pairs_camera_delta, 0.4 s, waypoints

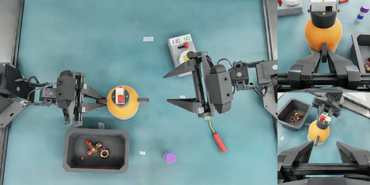R 81 -10 604, -89 14 43, -20 -98 -10, 54. L -110 29 723, 87 12 48, 0 97 -24, 10. Camera 781, 2 -20 -98

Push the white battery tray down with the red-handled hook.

R: position x=+37 y=+14 z=+5 rotation rx=+5.6 ry=+4.9 rz=-6.9 | L: position x=+0 y=+0 z=+0 rotation rx=+0.0 ry=+0.1 rz=+0.0 grip=-10
